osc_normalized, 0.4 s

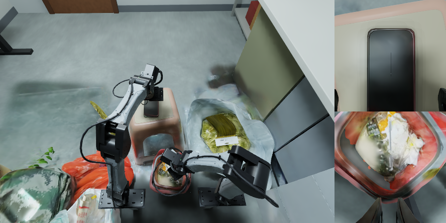R 124 -31 390, 13 9 -99, 60 -80 0, 17. L 457 106 582, 45 3 -89, 2 -100 -2, 98. Camera -107 20 1297, 55 -1 -84, -2 -100 0

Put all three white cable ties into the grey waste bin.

[0.000, 0.000, 0.000, 0.000, 0.000, 0.000, 0.65, -0.001, 0.000, 0.009, -0.004, -0.001, 0.000, -1.00]
